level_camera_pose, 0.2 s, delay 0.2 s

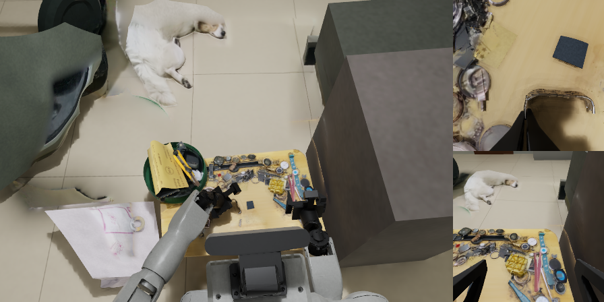R 248 1246 461, -9 35 93, 100 2 10, 89. L -11 1479 511, 47 84 27, 46 3 -89, 3. Camera 1504, -1 89 45, 100 1 0
R562812365491535593600502510089 L497870378547584527546503411003

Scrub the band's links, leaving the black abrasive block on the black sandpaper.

R550823367489547588599502511089 L497862374559570540547510412000
